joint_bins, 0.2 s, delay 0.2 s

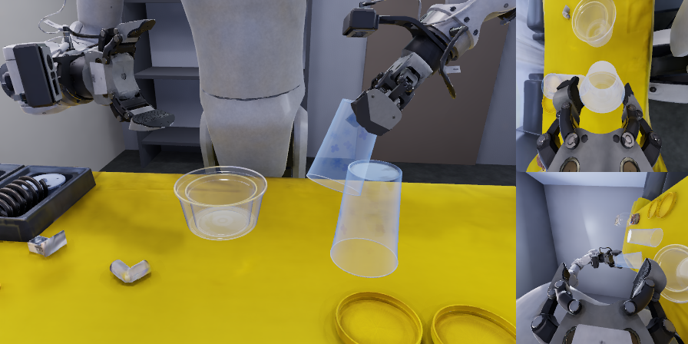R joints -102 -67 86 -116 22 -3 55, 315 -50 226, 37 92 10, 7 8 -99, 120. L joints 54 11 -17 -135 66 -20 5, 217 209 148, 22 -66 -71, -97 -8 -23, 70. Camera 791 125 312, -91 -10 -40, -11 99 0

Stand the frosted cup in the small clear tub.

127 127 126 129 126 125 127 255 134 121 140 134 140 160 153 61
